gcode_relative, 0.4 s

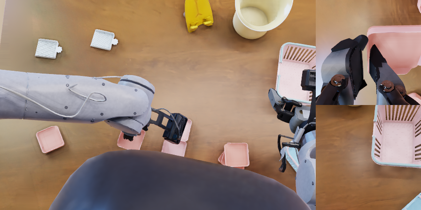R 456 -232 226, 81 15 -57, 15 -99 -4, 121. L 325 110 55, 0 1 -100, -100 9 0, 1. Camera 171 13 1010, 23 6 -97, 24 -97 0

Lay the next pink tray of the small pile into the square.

T2 G91 G1 X7.6 Y-34.8 Z-13.9 A0.0 B-0.3 C4.6 S0.0
